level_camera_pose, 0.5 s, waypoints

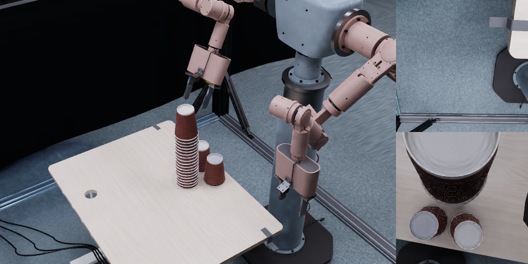R -9 1052 1568, -33 89 -32, -71 -1 70, 82. L 290 1159 1157, 2 100 -2, -57 2 82, 82. Camera 1414, 0 61 80, 100 0 0
R498763642467589468429499570082 L573790539502600498443502582082

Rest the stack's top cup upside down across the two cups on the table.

R489753633469589466426500567081
